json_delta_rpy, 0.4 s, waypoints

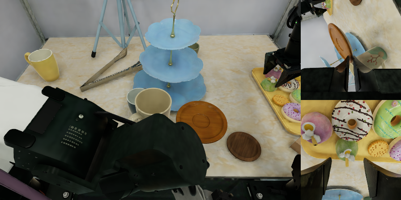R 369 -398 51, 0 -16 -99, -99 -11 2, 68. L 75 -42 157, 48 -66 -58, -32 49 -81, 8. Camera -126 15 477, 68 2 -74, 1 -100 -2

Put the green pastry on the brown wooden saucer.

{"right": {"position": {"x": 0.6, "y": -1.1, "z": -22.4}, "rotation": {"roll": -0.3, "pitch": -0.3, "yaw": 0.2}, "grip": 0.74}, "left": {"position": {"x": 0.0, "y": -0.1, "z": 0.1}, "grip": 0.00}}
